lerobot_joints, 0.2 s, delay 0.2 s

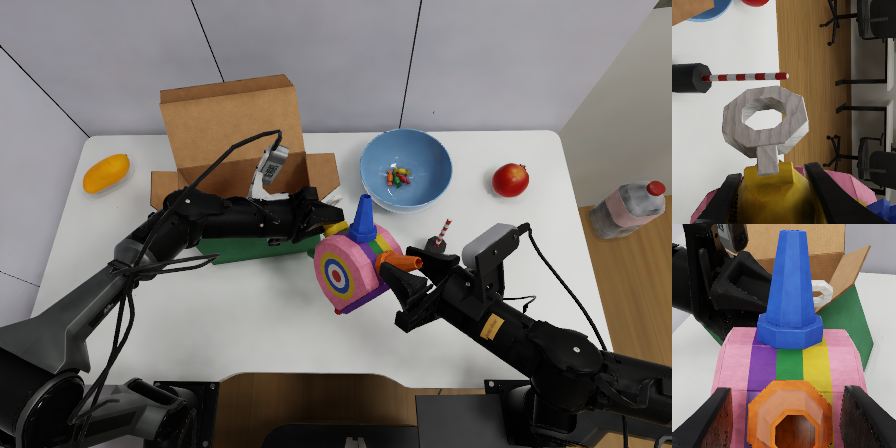R joints 73 48 -36 -62 30 94, 177 -73 328, 65 67 -36, 53 -73 -43, 49. L joints -22 84 -53 -75 49 15, 274 25 267, 19 -86 -47, 7 -46 88, 28. Camera 1 -3 862, 41 3 -91, 0 -100 -4
{"right_j1.pos": 73.1, "right_j2.pos": 48.1, "right_j3.pos": -35.6, "right_j4.pos": -61.8, "right_j5.pos": 29.7, "right_j6.pos": 94.0, "right_grip.pos": 49, "left_j1.pos": -22.1, "left_j2.pos": 84.1, "left_j3.pos": -53.3, "left_j4.pos": -75.4, "left_j5.pos": 49.0, "left_j6.pos": 15.4, "left_grip.pos": 28}

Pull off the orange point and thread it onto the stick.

{"right_j1.pos": 73.1, "right_j2.pos": 48.2, "right_j3.pos": -35.6, "right_j4.pos": -62.1, "right_j5.pos": 30.0, "right_j6.pos": 94.2, "right_grip.pos": 9, "left_j1.pos": -22.1, "left_j2.pos": 84.1, "left_j3.pos": -53.3, "left_j4.pos": -75.4, "left_j5.pos": 49.0, "left_j6.pos": 15.4, "left_grip.pos": 0}
